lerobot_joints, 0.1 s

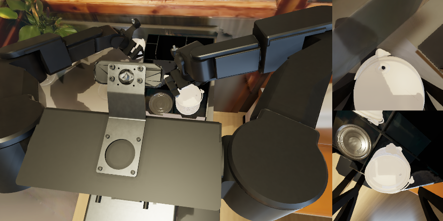R joints -78 26 103 -127 -91 -69 69, 412 -78 141, -1 -1 -100, 55 -83 0, 95. L joints 58 -35 -84 67 67 -8 -36, 669 172 17, 39 -36 -84, -68 -73 0, 89. Torso joints 47. Base. Camera 56 -84 773, 39 11 -92, 12 -99 -7
{"right_j1.pos": -77.8, "right_j2.pos": 25.5, "right_j3.pos": 103.1, "right_j4.pos": -126.7, "right_j5.pos": -90.9, "right_j6.pos": -69.0, "right_j7.pos": 68.9, "right_grip.pos": 95, "left_j1.pos": 57.6, "left_j2.pos": -34.9, "left_j3.pos": -83.6, "left_j4.pos": 67.1, "left_j5.pos": 66.7, "left_j6.pos": -7.8, "left_j7.pos": -36.0, "left_grip.pos": 89, "t1.pos": 46.9, "forward.pos": 0.0, "left.pos": 0.0, "turn_left.pos": 0.0}

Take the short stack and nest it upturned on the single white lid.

{"right_j1.pos": -78.4, "right_j2.pos": 25.5, "right_j3.pos": 102.7, "right_j4.pos": -127.1, "right_j5.pos": -90.9, "right_j6.pos": -69.0, "right_j7.pos": 68.9, "right_grip.pos": 94, "left_j1.pos": 57.6, "left_j2.pos": -35.0, "left_j3.pos": -83.6, "left_j4.pos": 67.1, "left_j5.pos": 66.7, "left_j6.pos": -7.8, "left_j7.pos": -36.0, "left_grip.pos": 86, "t1.pos": 46.9, "forward.pos": 0.0, "left.pos": 0.0, "turn_left.pos": 0.0}
